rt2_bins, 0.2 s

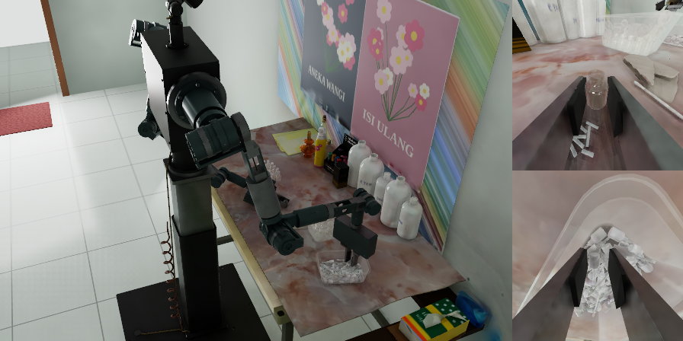R 516 -344 38, 0 -1 -100, 33 -94 1, 21. L 441 58 19, 72 -62 -31, -65 -76 0, 20. Base. Camera -260 -1432 1303, 30 77 -56, 93 -36 0

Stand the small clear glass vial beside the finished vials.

0 131 128 126 128 126 128 192 128 128 128 128 128 128 204 128 128 128
